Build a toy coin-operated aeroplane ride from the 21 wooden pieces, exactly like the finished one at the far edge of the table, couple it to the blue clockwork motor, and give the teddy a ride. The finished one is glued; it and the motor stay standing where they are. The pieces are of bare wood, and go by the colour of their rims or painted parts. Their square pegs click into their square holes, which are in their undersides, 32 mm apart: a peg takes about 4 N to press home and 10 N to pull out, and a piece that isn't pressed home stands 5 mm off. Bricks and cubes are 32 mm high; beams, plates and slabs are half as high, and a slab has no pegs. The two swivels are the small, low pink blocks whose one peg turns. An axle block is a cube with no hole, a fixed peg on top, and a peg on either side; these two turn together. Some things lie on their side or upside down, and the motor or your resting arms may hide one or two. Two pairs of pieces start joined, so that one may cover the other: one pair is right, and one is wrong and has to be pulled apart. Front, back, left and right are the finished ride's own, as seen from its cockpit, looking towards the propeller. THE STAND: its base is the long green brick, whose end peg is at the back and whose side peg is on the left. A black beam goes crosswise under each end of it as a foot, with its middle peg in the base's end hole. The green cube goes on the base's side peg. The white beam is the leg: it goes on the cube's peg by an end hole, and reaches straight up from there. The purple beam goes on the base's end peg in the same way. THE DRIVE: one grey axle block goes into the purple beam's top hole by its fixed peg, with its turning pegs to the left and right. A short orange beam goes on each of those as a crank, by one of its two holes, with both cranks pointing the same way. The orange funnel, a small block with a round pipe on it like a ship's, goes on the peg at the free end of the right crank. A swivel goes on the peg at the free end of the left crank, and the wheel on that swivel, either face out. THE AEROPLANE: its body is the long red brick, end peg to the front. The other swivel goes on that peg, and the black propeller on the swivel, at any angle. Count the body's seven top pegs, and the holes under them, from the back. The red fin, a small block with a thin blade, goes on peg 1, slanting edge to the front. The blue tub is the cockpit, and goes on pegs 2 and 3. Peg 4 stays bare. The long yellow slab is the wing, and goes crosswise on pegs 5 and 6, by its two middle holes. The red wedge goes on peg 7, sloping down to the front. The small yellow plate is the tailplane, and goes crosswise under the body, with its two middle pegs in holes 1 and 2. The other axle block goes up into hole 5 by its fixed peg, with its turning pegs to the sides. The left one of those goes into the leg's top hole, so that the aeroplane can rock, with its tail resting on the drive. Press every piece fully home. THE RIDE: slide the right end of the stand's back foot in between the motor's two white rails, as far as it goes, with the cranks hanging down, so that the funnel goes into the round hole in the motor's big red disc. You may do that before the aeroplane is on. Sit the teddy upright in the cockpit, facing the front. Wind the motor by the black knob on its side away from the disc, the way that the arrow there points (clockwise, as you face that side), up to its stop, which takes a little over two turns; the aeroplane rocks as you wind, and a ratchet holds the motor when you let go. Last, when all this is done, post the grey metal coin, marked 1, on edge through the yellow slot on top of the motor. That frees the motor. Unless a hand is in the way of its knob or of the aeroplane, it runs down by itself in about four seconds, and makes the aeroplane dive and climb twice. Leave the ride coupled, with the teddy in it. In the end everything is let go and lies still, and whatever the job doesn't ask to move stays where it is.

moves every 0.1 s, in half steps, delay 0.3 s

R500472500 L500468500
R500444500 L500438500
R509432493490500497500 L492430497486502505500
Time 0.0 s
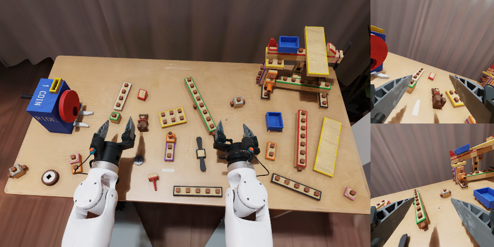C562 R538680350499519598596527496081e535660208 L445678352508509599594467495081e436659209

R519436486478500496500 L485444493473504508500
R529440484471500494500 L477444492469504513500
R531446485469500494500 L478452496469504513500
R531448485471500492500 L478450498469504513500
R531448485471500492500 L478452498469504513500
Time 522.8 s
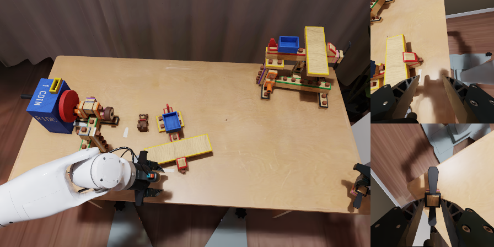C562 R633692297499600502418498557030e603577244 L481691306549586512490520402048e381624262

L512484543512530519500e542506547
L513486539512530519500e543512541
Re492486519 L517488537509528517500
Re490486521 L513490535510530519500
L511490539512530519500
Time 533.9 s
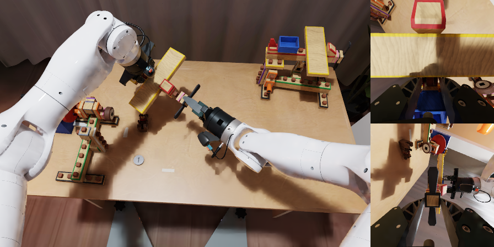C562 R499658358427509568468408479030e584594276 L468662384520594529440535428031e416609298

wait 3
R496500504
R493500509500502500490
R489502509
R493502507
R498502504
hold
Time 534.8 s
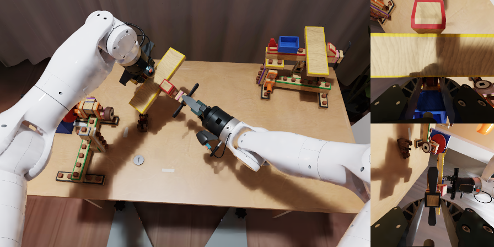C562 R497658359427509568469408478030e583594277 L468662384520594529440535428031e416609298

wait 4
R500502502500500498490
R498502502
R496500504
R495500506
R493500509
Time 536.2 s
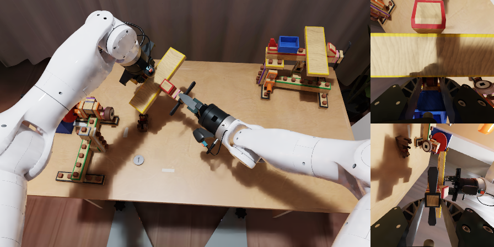C562 R495659361427509568468408478030e581595279 L469662384520593529440535428031e416609298

R496502504
R495502506502500498490
R495502506
R495500506
R493500507
R491500509
R495500508 L506500498
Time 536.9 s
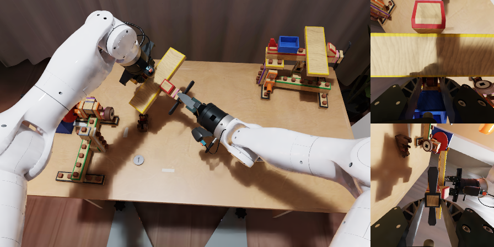C562 R494659362427510568467408478030e580595280 L468662384520594529440535428031e416609298

R498498504 L508498497
R504498500 L512498495
R508496495 L512498495
R510496495 L510498495
R509498493 L508500497
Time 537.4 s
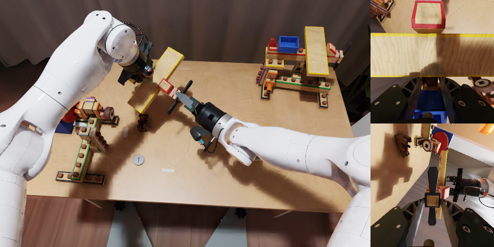C562 R493660363427510568467408478030e579596280 L467662385519594529441535428031e416609298

R509498493 L504500500
R508498495
hold
L494500502
L494500502
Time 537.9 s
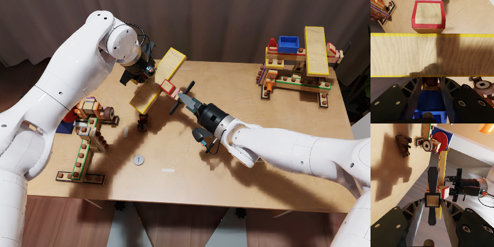C562 R495659362428510568467408478030e581595279 L469662384521593529440535428031e416609298

L496500502
L496500502
L496500502
L494500502
L496500500
L496500500
L496500500
L496502500
L496502500
R500502500500500500520 L496502500
R500502500500500500520 L496502500
R500502500500500500517
L512500495
L512500495
L510500497
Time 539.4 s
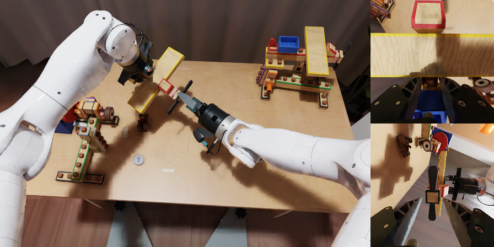C562 R496659362428509568467408478048e581595279 L467662385519594530440535428031e416609297

L506500500
hold
hold
hold
hold
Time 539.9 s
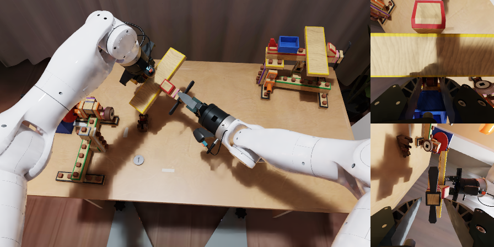C562 R496659362428510568467408478049e581595279 L469662384520594529440535428031e416609298

R511498489
R522496478
R530496477
R519496488
R515498491
R515498489
R517498489
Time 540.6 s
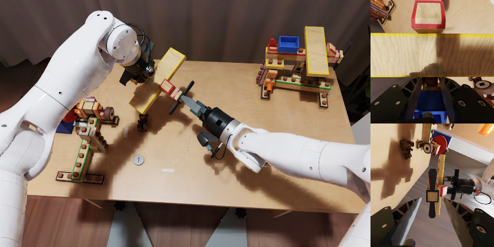C562 R499659358427510568467408478049e584594276 L469662384520594529440535428031e416609298

R513496491
R513496491
R513498489
R513498491
R510500495
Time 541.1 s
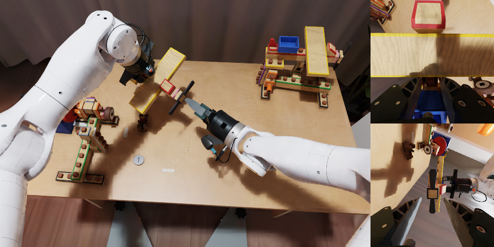C562 R502658355427509568467408478049e586593274 L469662384520594529440535428031e416609298

R506500500
hold
hold
R494504499493498507500 L489498491500508506490
R484508499487496515500 L479496484501518510490
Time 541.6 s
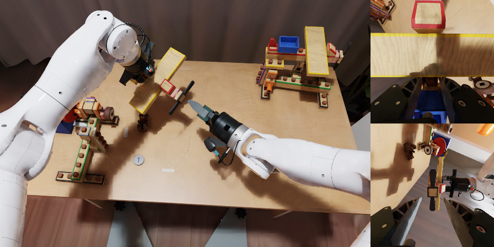C562 R503658354427509568467408478049e588593273 L469662384520594529440535428031e416609297

R474514500482494522500 L464492479501526512490
R468520497478492526500 L456490476501532514490
R468522497478492528500 L456490472501532516490
R468524499478492528500 L456490472501532518490
R466524499476490526500 L456490472501534516490
R464522497476490526500 L456490472501534516490
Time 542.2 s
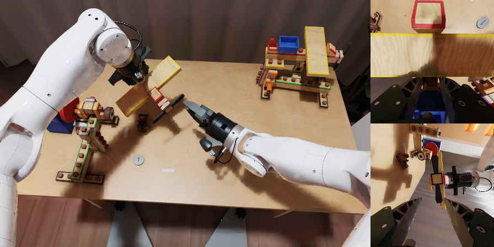C562 R498660354423506563484402490049e585597275 L462661379517595525423529444031e410608296

R466520497478492528500 L454490472501532516490
R466522497478492528500 L456490472501532516490
R466524497476490526500 L454490472501532516490
R466522499478490526500 L457490471501530516490
R478514500487494517500 L472494482501518510490
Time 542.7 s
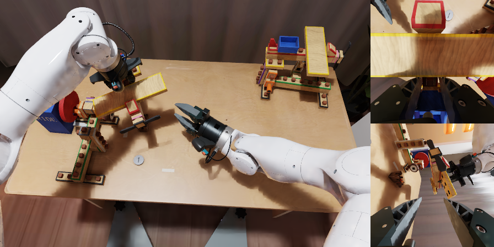C562 R490665353417498556510401510049e579606279 L452658372511597522406517472031e402606292

R482514497489496513500 L477496486501516508490
R482512499487496513500 L475496484501518510490
R480512498489496513500 L473494486501516510490e479482490
R484508499491496511500e488526497 L481496488500512506490e483482491
R490506499495498506500 L485496493500506504490
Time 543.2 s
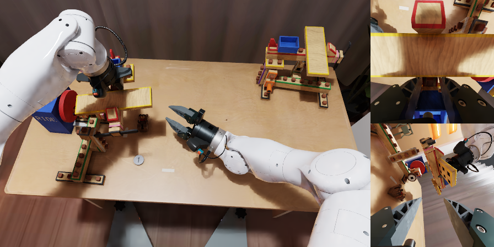C562 R484669353415490551527407527049e572614281 L444656366505598520400506495031e395603289

R494506500495500506500 L488498495500506504490
R492506499493498507500 L487498493500508504490
R488506499493498509500 L483498491500510506490
R488506499493498509500 L483498491500510506490
R490506499495498506500 L485498493500506504490
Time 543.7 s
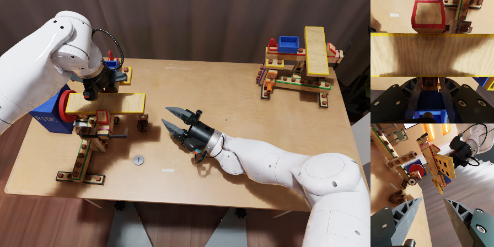C562 R481671352414487550533411533049e569618280 L441655363503598520400502504031e392601287

R494502500 L490498497
L494500499
hold
L496500500
L496500500
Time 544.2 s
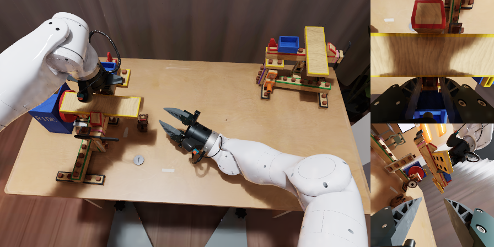C562 R480671352414486549535414537049e567620281 L439655362501598520400500509031e390600286

L496500500
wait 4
L485504489496500500490
L470508476494500500490
L462510473492500501490
L463512471492500501490
L463512471492500503490
L465512469492500501490
L467512471492500501490
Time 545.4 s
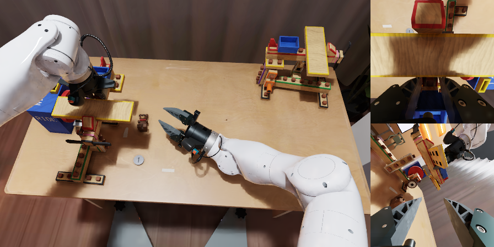C562 R480671352414485549536414537049e567620281 L433656358501599516400500509031e387600283

L470510472492500501490
L478508480
L483506485
L485506487496500500490
L487508487
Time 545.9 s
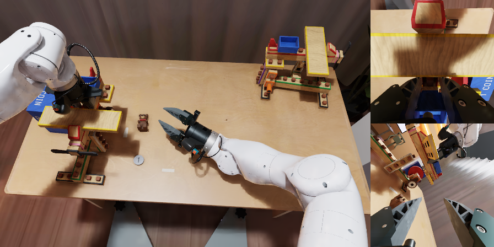C562 R480671352414485549536414537049e567620281 L425659351500600509400499509031e382599278

L487506491
L494502495
L500508496
L502514496
L500518496
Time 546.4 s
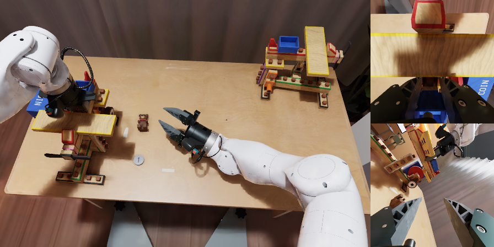C562 R480671352414485549536414537049e567620281 L422660348500600508400499508031e380598276

L502512496e500494500
L502506496
hold
hold
hold
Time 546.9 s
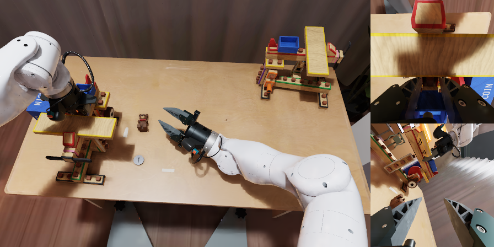C562 R480671352414485549536414537049e567620281 L422662348500600507400499509031e380598275

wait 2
L502502502
L502504502
L502506502
L502506500
L502504500
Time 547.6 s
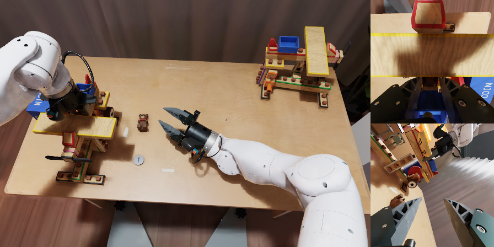C562 R480671352414485549536414537049e567620281 L422662348500600508400499509031e380598275

hold
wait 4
L500500500498500498490
L500502498
L498502500
L500502500
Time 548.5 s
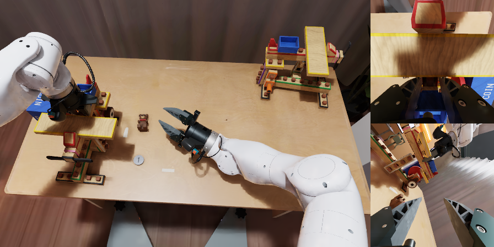C562 R480671352414485549536414537049e567620281 L422663348500600507400500509031e380598276

L500504498
L500506498
L500506496
L500508494
L500508494
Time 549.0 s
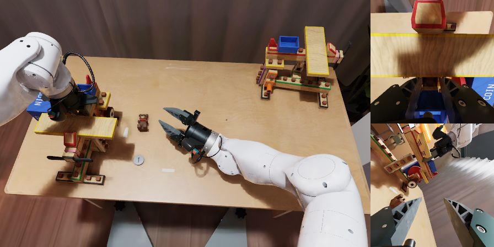C562 R480671352414485549536414537049e567620281 L422663348501600507400500509031e380598276

L500508496
L498506496
L498506496
L500506496
L500504498
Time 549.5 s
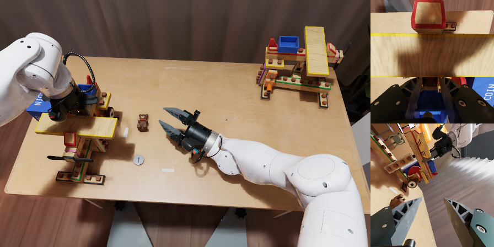C562 R480671352414485549536414537049e567620281 L422663348501600508400500509031e380598276

hold
hold
hold
hold
hold
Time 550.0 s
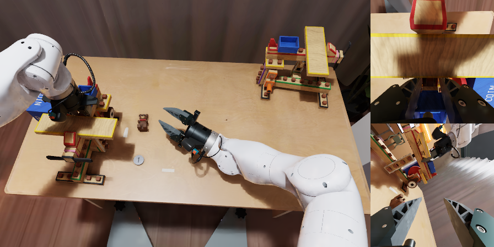C562 R480671352414485549536414537049e567620281 L422664348501600507400500509031e380598276

L500496500
L500494500
L498494500
L498494502
L498494504
L500494504
L500494504
L500494502
L500496502
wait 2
